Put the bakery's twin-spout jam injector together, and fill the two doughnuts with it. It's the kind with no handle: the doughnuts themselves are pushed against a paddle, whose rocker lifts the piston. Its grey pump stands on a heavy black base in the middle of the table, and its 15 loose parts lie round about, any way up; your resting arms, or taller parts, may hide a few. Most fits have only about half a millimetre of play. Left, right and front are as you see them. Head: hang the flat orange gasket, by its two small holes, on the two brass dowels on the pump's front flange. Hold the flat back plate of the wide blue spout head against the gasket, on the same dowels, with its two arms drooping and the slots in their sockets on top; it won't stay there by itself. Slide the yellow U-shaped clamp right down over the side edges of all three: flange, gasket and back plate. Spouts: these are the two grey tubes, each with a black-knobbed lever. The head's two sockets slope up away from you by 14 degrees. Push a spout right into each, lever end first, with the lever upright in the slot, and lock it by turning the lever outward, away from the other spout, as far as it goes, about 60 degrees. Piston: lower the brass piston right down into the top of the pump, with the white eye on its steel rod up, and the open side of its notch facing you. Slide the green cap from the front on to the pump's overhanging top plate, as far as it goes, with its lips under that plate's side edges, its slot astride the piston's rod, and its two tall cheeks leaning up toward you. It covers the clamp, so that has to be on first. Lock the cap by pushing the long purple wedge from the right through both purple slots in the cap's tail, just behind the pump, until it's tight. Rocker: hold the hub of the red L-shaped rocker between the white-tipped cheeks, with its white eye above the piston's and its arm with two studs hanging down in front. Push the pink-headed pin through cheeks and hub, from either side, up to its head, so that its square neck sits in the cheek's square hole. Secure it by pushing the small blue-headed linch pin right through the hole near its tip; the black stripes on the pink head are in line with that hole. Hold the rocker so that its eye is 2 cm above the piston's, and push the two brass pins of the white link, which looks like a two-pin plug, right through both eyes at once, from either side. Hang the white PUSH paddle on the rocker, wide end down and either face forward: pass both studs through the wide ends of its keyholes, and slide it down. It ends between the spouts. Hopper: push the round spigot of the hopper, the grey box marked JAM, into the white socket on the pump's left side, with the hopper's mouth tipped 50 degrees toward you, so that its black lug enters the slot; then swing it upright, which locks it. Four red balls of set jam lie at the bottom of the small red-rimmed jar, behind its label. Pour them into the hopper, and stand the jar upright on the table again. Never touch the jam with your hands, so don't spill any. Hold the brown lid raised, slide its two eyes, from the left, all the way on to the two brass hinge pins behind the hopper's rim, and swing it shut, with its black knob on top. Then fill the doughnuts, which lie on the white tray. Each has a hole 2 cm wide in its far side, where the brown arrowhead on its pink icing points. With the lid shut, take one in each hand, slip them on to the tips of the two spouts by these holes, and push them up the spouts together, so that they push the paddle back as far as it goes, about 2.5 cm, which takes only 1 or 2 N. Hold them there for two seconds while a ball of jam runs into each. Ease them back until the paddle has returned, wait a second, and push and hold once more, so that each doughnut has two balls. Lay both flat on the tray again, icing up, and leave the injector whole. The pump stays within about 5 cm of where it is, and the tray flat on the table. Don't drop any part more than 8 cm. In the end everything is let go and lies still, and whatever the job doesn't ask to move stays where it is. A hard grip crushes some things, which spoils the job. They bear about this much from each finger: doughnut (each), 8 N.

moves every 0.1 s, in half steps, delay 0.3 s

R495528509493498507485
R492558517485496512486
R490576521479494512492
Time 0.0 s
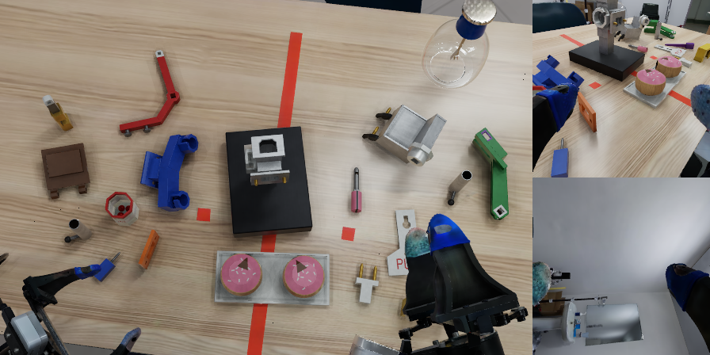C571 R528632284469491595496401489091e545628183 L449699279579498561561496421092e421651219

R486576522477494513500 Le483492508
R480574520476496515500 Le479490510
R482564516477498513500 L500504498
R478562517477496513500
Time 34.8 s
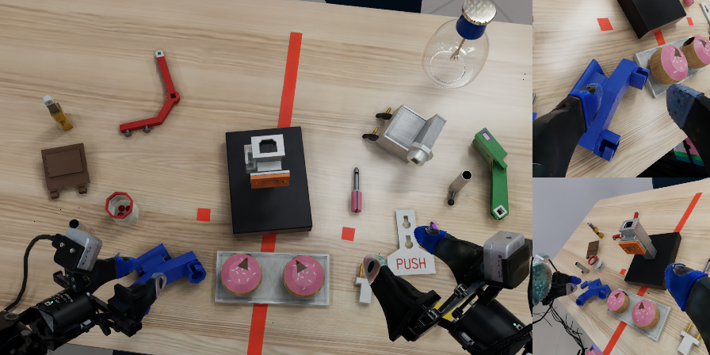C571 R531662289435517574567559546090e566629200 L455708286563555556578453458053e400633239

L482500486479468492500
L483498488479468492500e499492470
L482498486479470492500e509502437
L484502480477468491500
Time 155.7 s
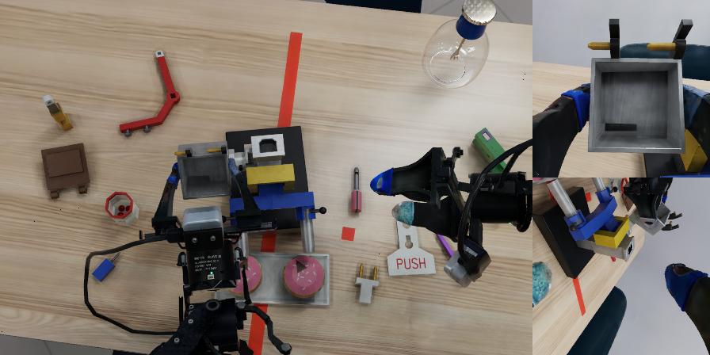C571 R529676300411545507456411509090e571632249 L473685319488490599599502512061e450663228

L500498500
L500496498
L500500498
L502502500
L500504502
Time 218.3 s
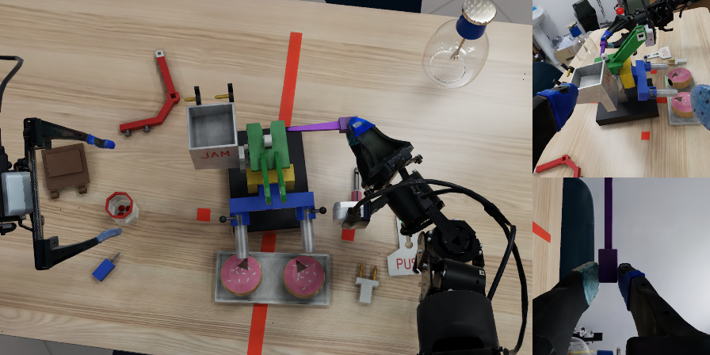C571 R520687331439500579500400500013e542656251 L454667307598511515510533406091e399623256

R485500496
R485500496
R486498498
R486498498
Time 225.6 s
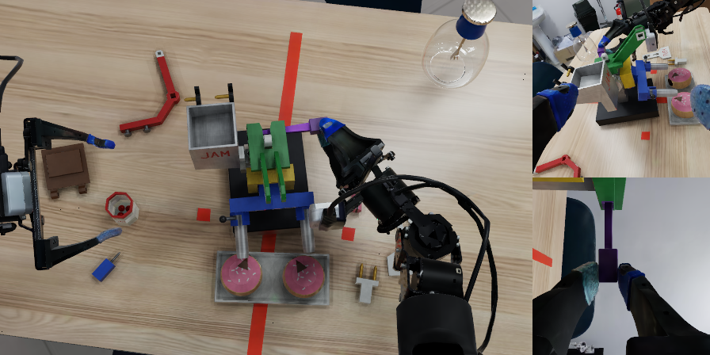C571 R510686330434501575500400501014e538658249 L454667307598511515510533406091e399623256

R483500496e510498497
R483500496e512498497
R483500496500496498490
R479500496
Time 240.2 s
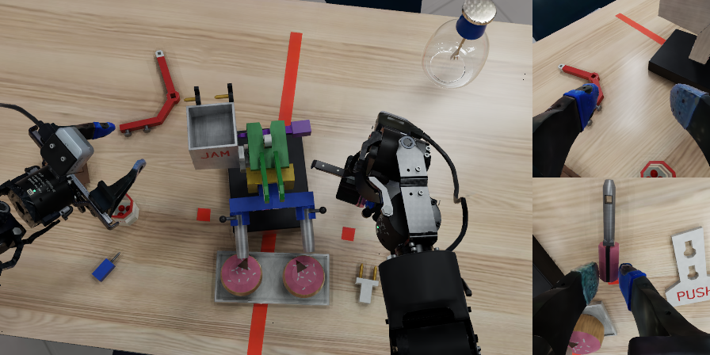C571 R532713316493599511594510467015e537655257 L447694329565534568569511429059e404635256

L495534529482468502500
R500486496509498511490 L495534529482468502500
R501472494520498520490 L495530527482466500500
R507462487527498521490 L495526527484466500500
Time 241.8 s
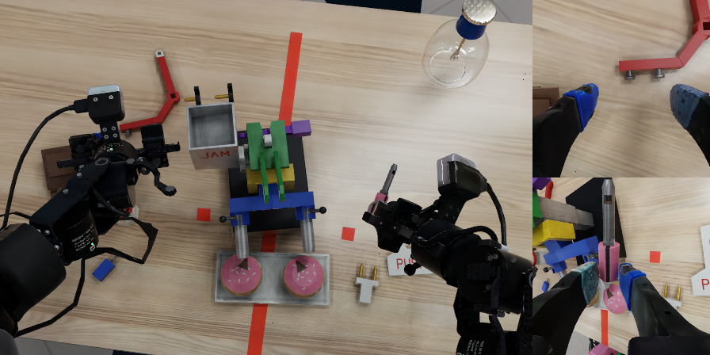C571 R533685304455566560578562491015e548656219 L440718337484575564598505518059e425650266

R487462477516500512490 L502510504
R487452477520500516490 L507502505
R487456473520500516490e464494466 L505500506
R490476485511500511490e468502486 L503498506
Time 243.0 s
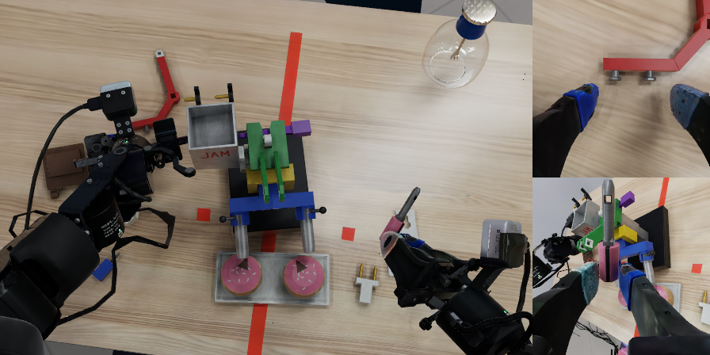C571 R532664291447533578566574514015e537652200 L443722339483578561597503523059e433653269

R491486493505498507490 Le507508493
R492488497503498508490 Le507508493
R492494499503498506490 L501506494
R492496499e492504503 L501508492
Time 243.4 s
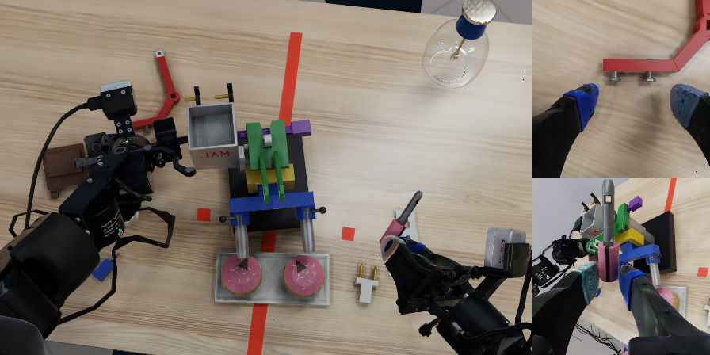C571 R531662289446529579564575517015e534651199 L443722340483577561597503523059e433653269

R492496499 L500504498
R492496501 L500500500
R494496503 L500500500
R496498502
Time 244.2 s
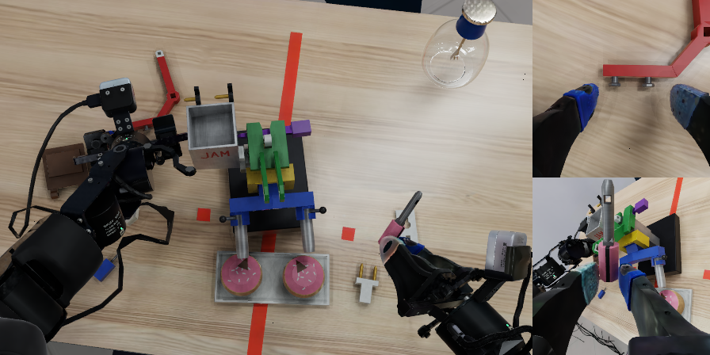C571 R530661289445526579563576518015e533652199 L443721341483577562597503523059e434653268

L498508502
L496516504498502502500
L496512504
L499502508
L501500508
L499500506
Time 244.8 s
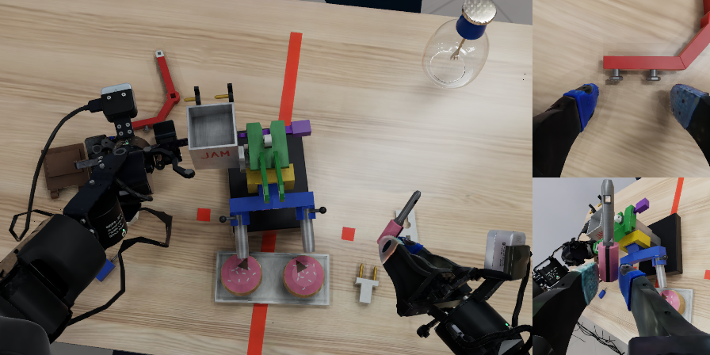C571 R530661289445526579562576519015e533652199 L443725339483579560597503523059e435654269

L498500502500500502468
L498500502500500502468
L496498502500500500481
L496498502500498500487
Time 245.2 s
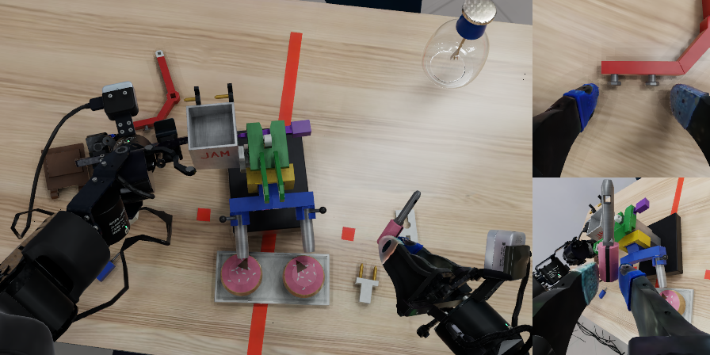C571 R530661289445526579562576518015e533652199 L443725340483578560597503523052e437653269

L498498500500498500487
L500498502500500500487
L496482500
L498464500
L496454502
L492454501
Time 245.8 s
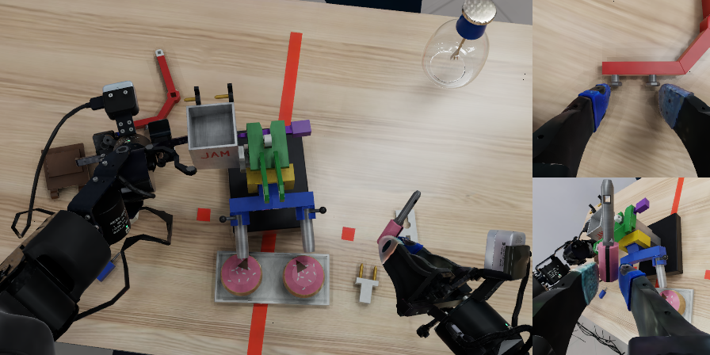C571 R530660289445526579562576518015e533652199 L443724340483578560597504523040e436653269

L492472499
L494492499e499506490
L498502496e507508491
hold
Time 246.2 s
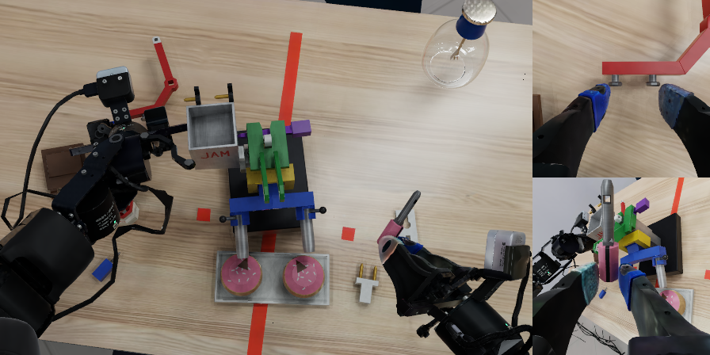C571 R530660289445526579562576518015e533652199 L443716342484578561597503523040e431652269

L506502497
hold
hold
hold
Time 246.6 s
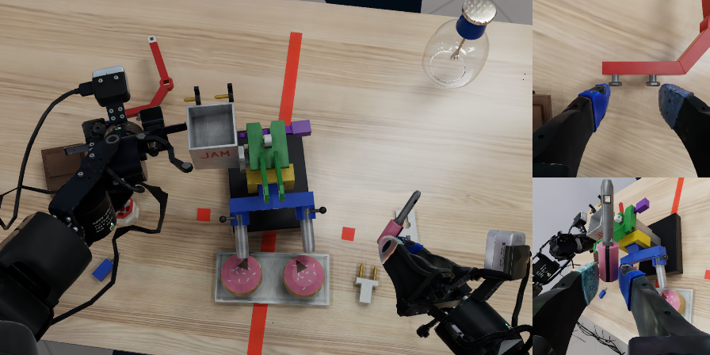C571 R530660289445526579562576518015e533652199 L442715341482578561597504523040e431652268

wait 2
L489492475502502500490
L476486448504504498490
L458488430504504498490
L460498450
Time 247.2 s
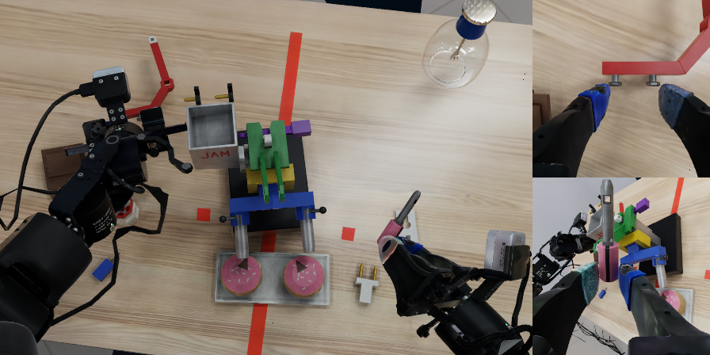C571 R530660289445526579562576518015e533652199 L443715341484577561597503522040e430653266

L489492453500500502490e480506452
L512480444504500500490e485510443
L524474433506504495490
L514494446
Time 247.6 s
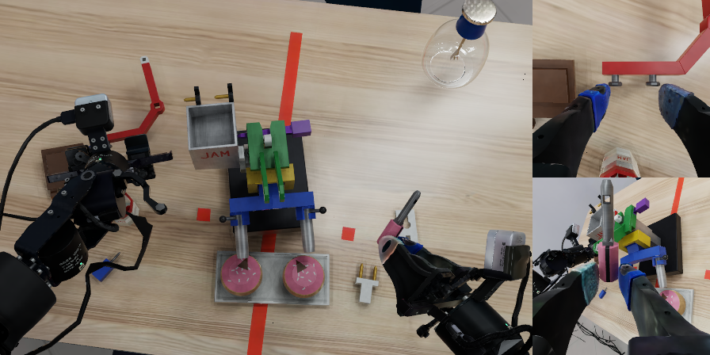C571 R530660289445526579562576518015e533652199 L438713330487577563598501519040e421653256

L517496458
L531492456502500500490e527522451
L556490445501502494490
L541506453497500494490
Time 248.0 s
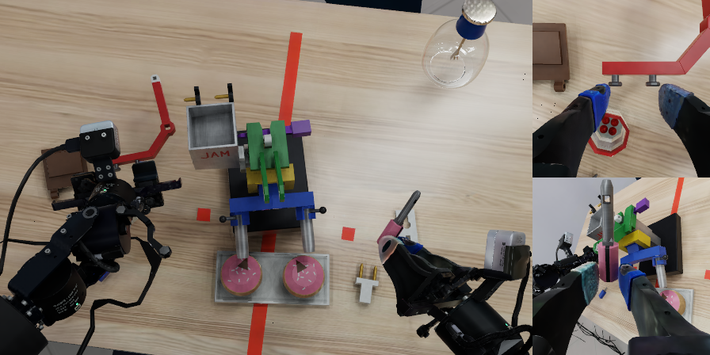C571 R530660289445526579562576518014e533652199 L443709320489575565598499517040e419654247

L535514454495498494490
L532520446
L543524437496496496490
L529522452494496497490e545510453
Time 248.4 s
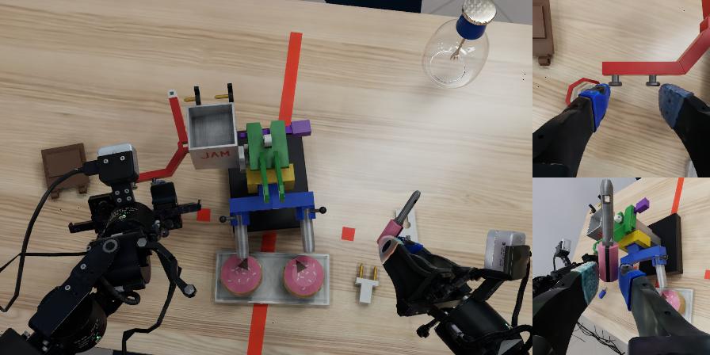C571 R530660289445526579562576518014e533652199 L450707313491574566599497516040e425658238

L506530461494494501490
L488538463494490503490
L484542462493490505490
L486536463492492503490e538500463
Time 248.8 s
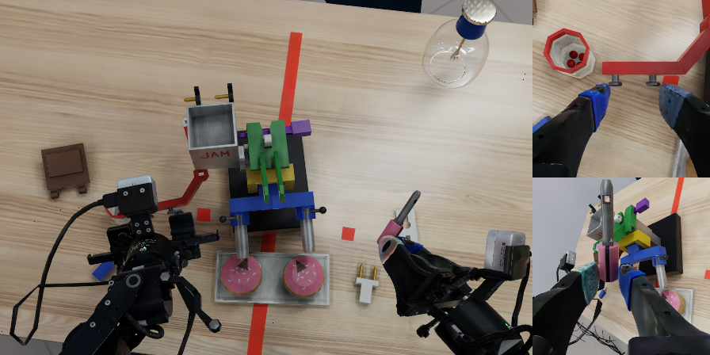C571 R530660289445526579562576518014e533652199 L456711303490576565598497518040e432660229

L491526475494494503490e542500465
L496528480494494501490
L501526490
L496520496
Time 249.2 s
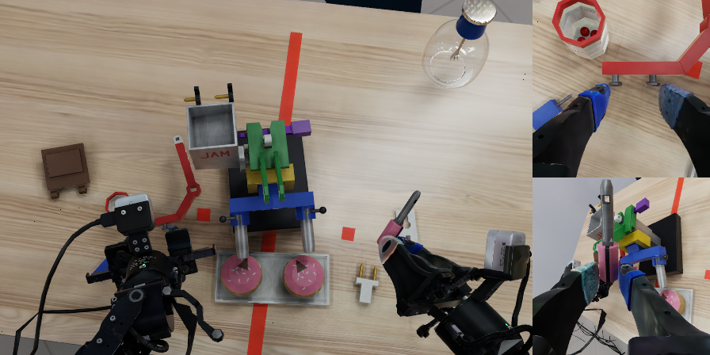C571 R530660289445526579562576518014e533652199 L453716298485577563597500523040e436660224

L498514498e523502493
L500514498e525502493
L502516496
L502516496
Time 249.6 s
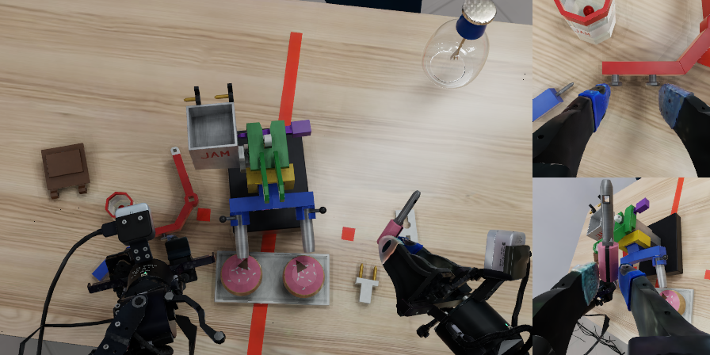C571 R530660289445526579562576518014e533652199 L453721296484578561597501524040e440660222

L500510500
L500508500
L500506500
L500506500
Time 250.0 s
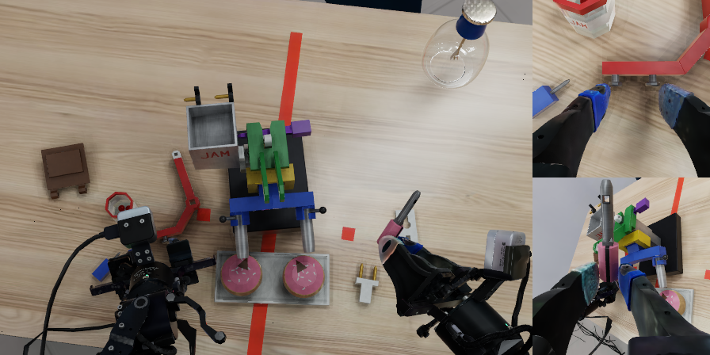C571 R530660289445526579562576518014e533652199 L453723295484578560597501524040e443660221

hold
hold
hold
hold
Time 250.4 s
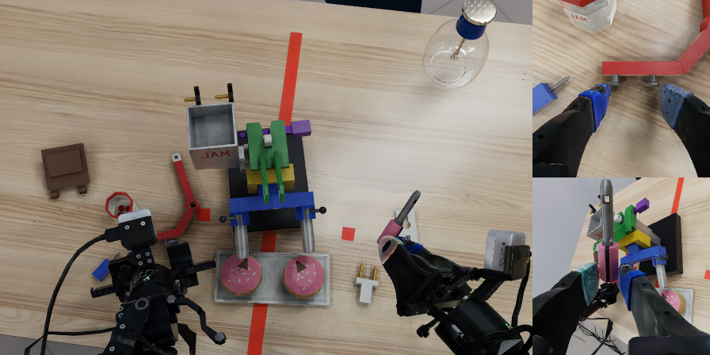C571 R530660289445526579562576518014e533652199 L453724295484578560597502524040e443660221

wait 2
L500500500500498500516
L500500500500498500516
L500500500500500500512
hold
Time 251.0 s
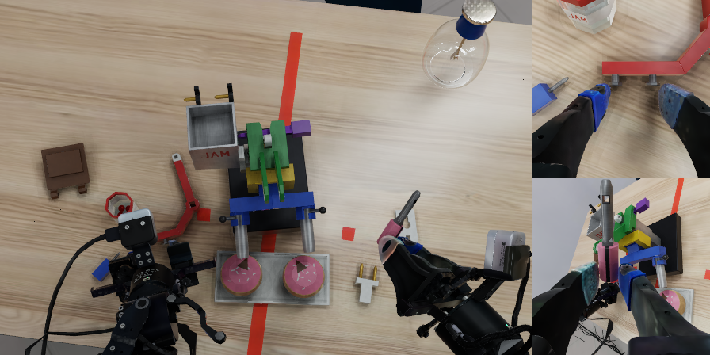C571 R530660289445526579562576518015e533652199 L453725295484578560597501524042e443660221

hold
hold
hold
hold
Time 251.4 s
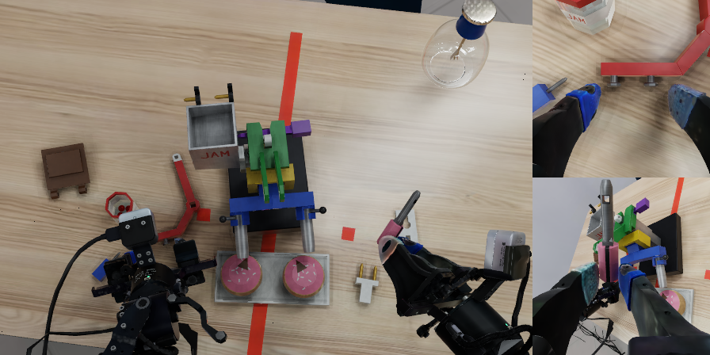C571 R530660289445526579562576518015e533652199 L453724295484578560597501525055e443660221

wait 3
L502482486
L507462471
L518458478498512496500
L526468485493524493500
L528468501495532493500
L531468508495536493500e475498507
L533468508495538491489e478500515
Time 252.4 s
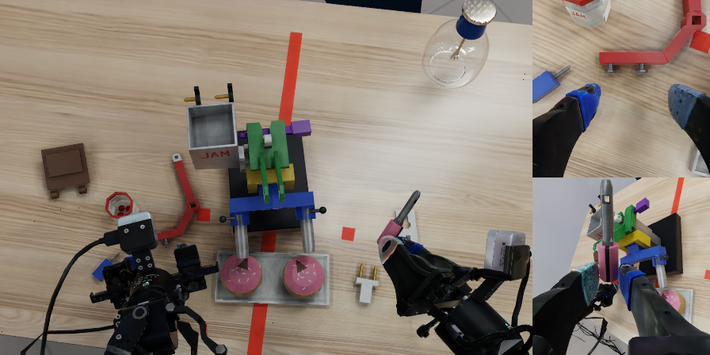C571 R530660289445526579562576518015e533652199 L455718292488579560598499521055e441659218

L533466510495536491489
L532464512495536493493
L536462512495536494500
L538464512495536494500
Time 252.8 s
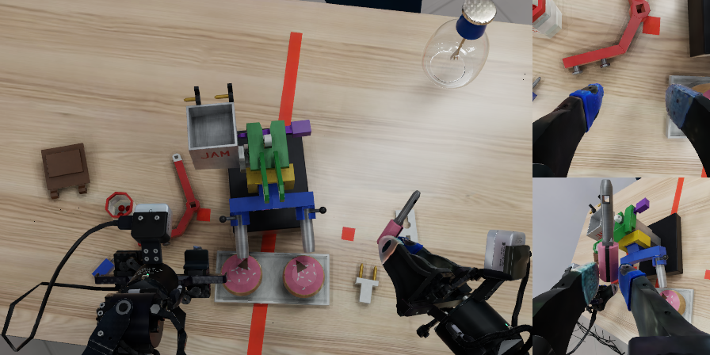C571 R530660289445526579562576518015e533652199 L462713292509583555600492496048e436658220

L542468511495538494500
L536474514496538496500
L532476516496538498500
L516484518496538502500
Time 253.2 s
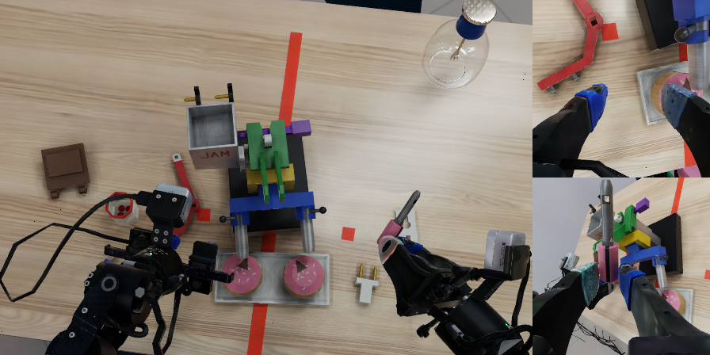C571 R530660289445526579562576518015e533652199 L469707294526585545595486472044e432659226

L504490516497538506500
L491502511497536510500
L489508505497536512500
L480520498498536516500
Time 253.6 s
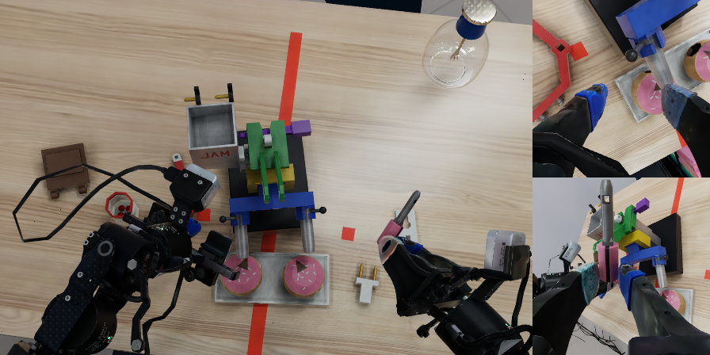C571 R530660289445526579562576518015e533652199 L475703296538586533583483447044e429660236

L478526499500536516500
L471532497500534518500
L470534497500532520500
L464532502501532522500
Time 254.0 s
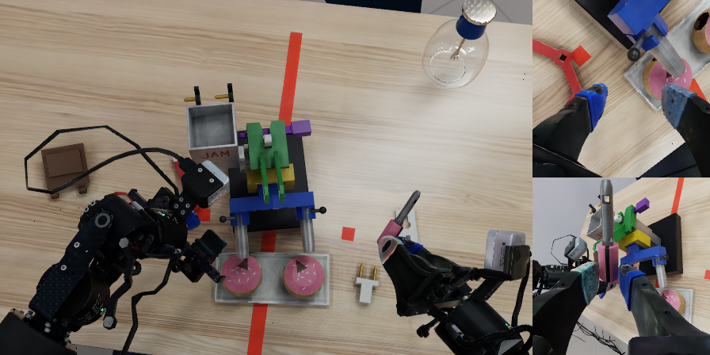C571 R530660289445526579562576518015e533652199 L472706298538590521568488427044e426659244

L459528509503532522500
L452522518503532522500e477478541
L448518522503530522500e475474545
L462508520504518516500
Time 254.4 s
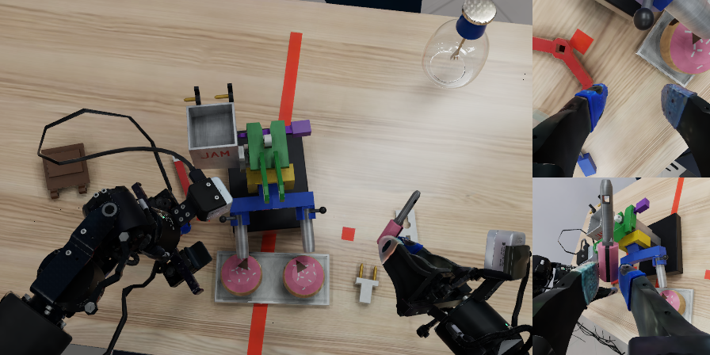C571 R530660289445526579562576518015e533652199 L466712297530595511550495413044e424657248

L468504520504514514500
L471508513501518512500
L469508514501516512500e483478530
L479506510501512508500e483476530
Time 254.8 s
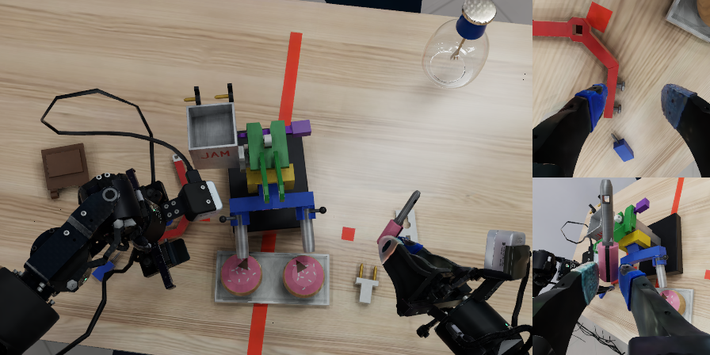C571 R530660289445526579562576518015e533652199 L458715301520598508534501406044e420653255

L485508510501506506500
L495510507
L502514500
L504516500e498492514
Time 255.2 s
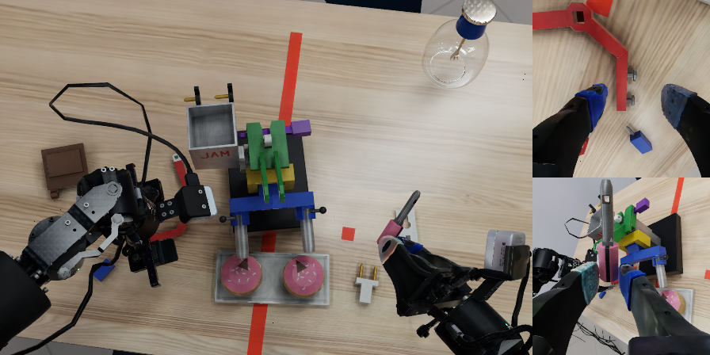C571 R530660289445526579562576518015e533652199 L454716303514599506525502403044e419650258

L504516500e496488519
L498508504
L497504506
L500504504
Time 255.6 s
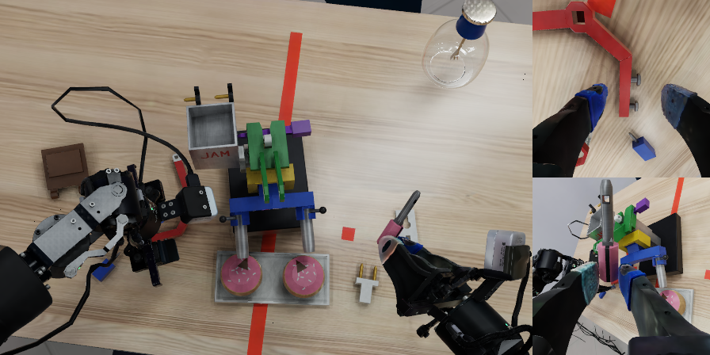C571 R530660289445526579562576518015e533652199 L455719302514599506524502403044e419650260

L500504500
Le495490511
Le495492511
hold
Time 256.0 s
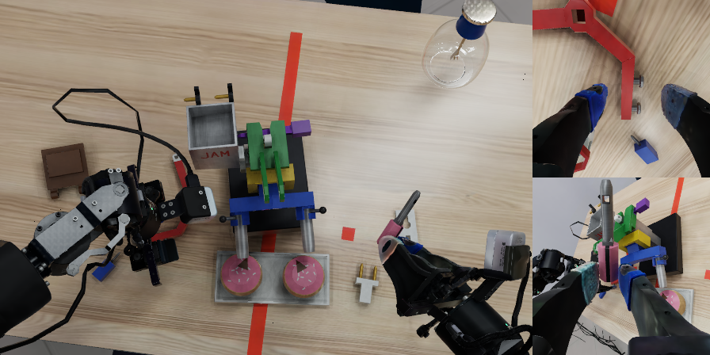C571 R530660289445526579562576518015e533652199 L454720303514599506525502403044e419649262

L498498502
hold
hold
hold
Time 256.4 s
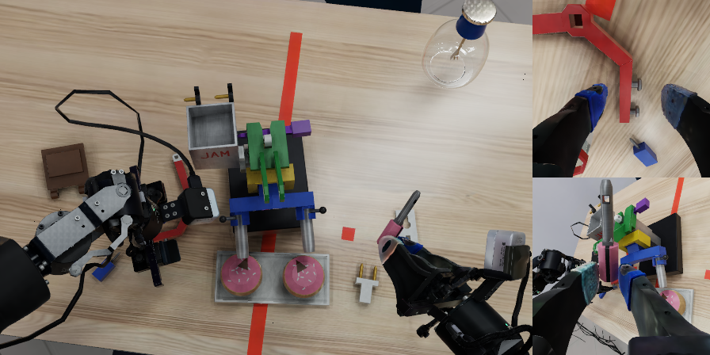C571 R530660289445526579562576518015e533652199 L455721303514599506524502403044e418648262

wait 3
L500508502
L500514504
L500514504
L506508501
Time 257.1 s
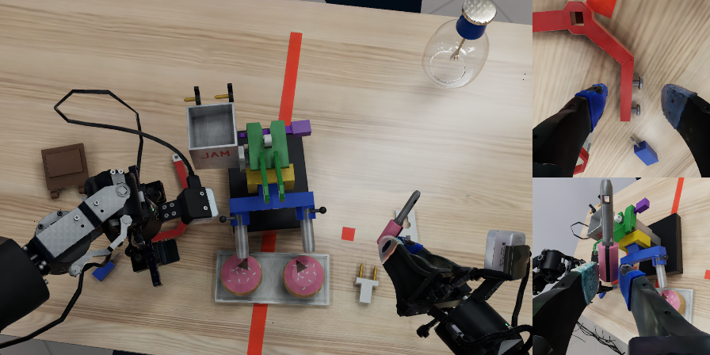C571 R530660289445526579562576518015e533652199 L454721303514599506525503403044e418648263

L506504501
L504504500e499490512
L504502500500502500463e497490512
L502500502500502500463
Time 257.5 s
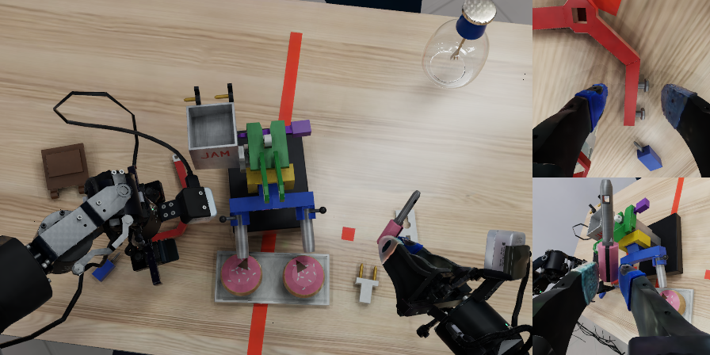C571 R530660289445526579562576518015e533652199 L453723304513599506525503403044e419648263

L498498504502498500477
L500500502500498500489
L500500500500500500489
L502500500500502500489
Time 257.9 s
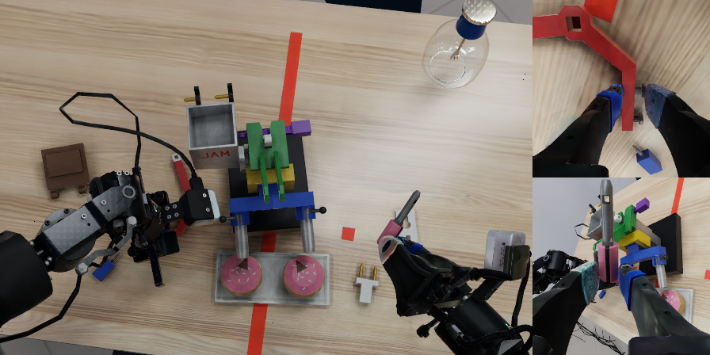C571 R530660289445526579562576518015e533652199 L454723304513599506524503403018e419647265

L502482498
L502464500
L500454504502498498490
L495452509
L494470505
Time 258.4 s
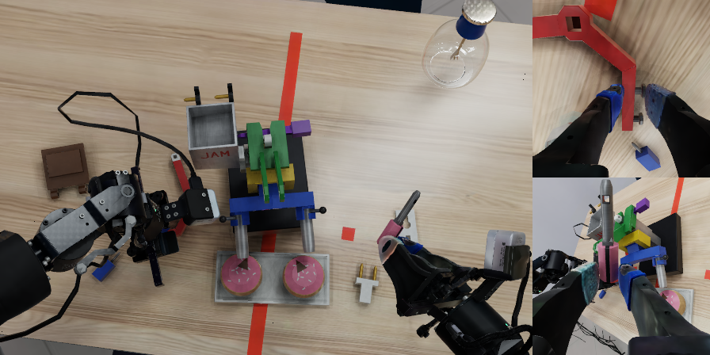C571 R530660289445526579562576518015e533652199 L455721303513599506524502403019e418647264

L496488504
hold
hold
hold
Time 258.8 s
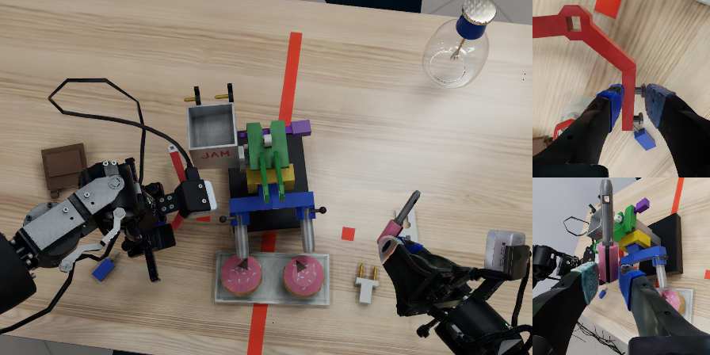C571 R530660289445526579562576518015e533652199 L454715304514599507525503403019e415644264

L498484498504502485490
L497472494508504469490
L487464491510502463490
L482466482508502465490
L484458482508502465490
L486456482508504467490
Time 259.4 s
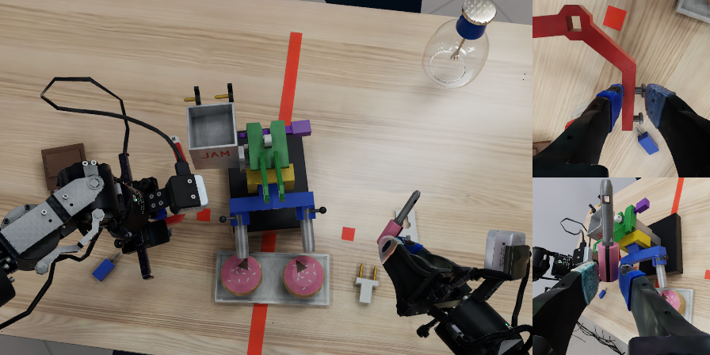C571 R530660289445526579562576518015e533652199 L456710305529595511524504403019e411641261

L490452483508502467490e465444478
L494450483508502465490e470446481
L498448482508504465490
L503444490510504465490
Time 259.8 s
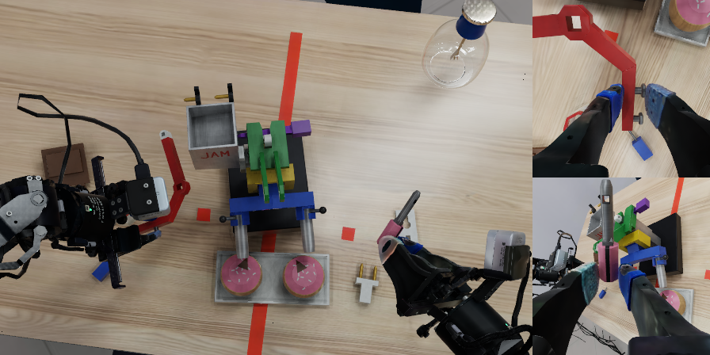C571 R530660289445526579562576518015e533652199 L456702302555582517523505403019e402633254

L515450486508506465490
L525456487506506465490
L539464487506506463490
L549472488506506461490
